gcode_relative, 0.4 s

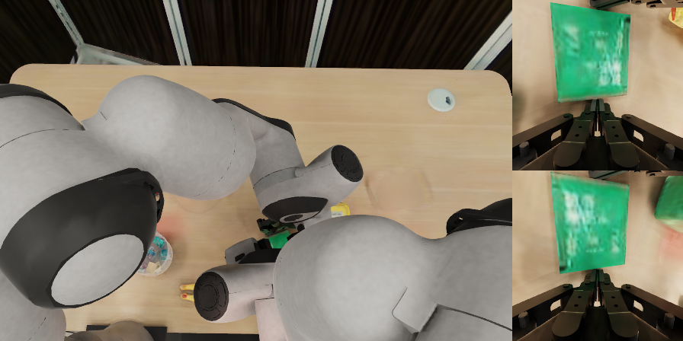R 159 -93 21, 16 -41 -90, 32 -84 44, 1. L 276 -59 22, -13 35 -93, -34 86 37, 1. Camera 73 -24 900, 37 0 -93, 2 -100 0

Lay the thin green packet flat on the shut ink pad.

T1 G91 G1 X0.3 Y-0.2 Z20.0 A0.0 B0.0 C0.0 S0.4
T2 G91 G1 X-0.7 Y-0.3 Z19.3 A0.0 B0.0 C0.0 S0.0
